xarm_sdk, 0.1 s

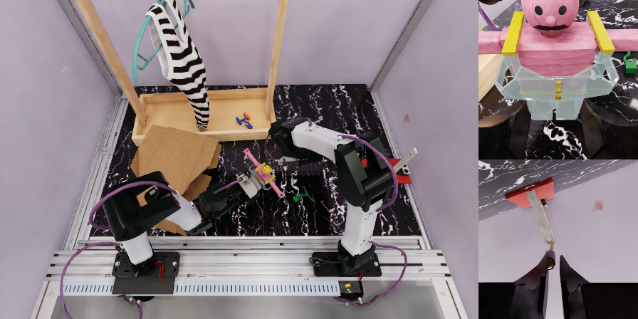R 335 -296 124, 25 -73 -63, 94 3 33, 14. L 253 -39 97, 62 -78 -9, -76 -57 -30, 54. Camera -118 7 853, 51 2 -86, 0 -100 -2
right.set_servo_cartesian([334.7, -295.5, 124.0, 152.3, 44.2, 71.6])
right.set_gripper_position(131)
left.set_servo_cartesian([252.8, -38.5, 97.1, -106.8, -71.9, -125.5])
left.set_gripper_position(526)

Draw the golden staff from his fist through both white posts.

right.set_servo_cartesian([332.3, -300.1, 119.8, 152.7, 44.7, 71.0])
right.set_gripper_position(0)
left.set_servo_cartesian([252.9, -38.8, 97.2, -106.8, -71.9, -125.5])
left.set_gripper_position(135)
